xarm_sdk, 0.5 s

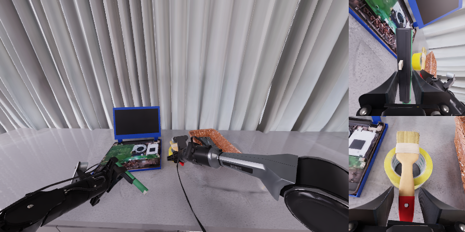R 424 -50 64, 68 15 -72, 22 -98 0, 42. L 281 191 123, 80 -35 -48, 31 -44 84, 23. Camera 1 -14 472, 93 -1 -37, -2 -100 0
right.set_servo_cartesian([424.1, -50.5, 63.7, 180.0, -44.0, 12.8])
right.set_gripper_position(355)
left.set_servo_cartesian([281.1, 191.0, 123.2, 119.6, -14.0, 58.5])
left.set_gripper_position(195)

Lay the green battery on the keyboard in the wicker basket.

right.set_servo_cartesian([401.4, -51.8, 145.2, 186.1, -49.5, 10.7])
right.set_gripper_position(423)
left.set_servo_cartesian([339.0, 140.0, 132.6, 122.4, -6.1, 50.0])
left.set_gripper_position(0)
